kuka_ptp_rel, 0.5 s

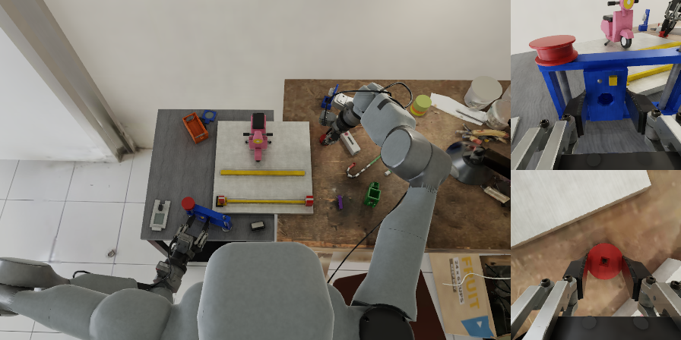R joints -144 -70 53 47 88 -10 -49, 649 -227 17, 10 24 -96, 92 -40 0, 39. L joints 15 -20 97 -119 -32 -40 -58, 347 190 57, 90 -33 -27, -35 -94 0, 40. Camera -7 4 1229, 40 2 -91, 1 -100 -1

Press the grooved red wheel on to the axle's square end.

R: PTP_REL {A1 11.70, A2 1.52, A3 0.85, A4 21.50, A5 1.88, A6 -5.62, A7 10.66}
R: GRIP(0.0)
L: GRIP(0.0)
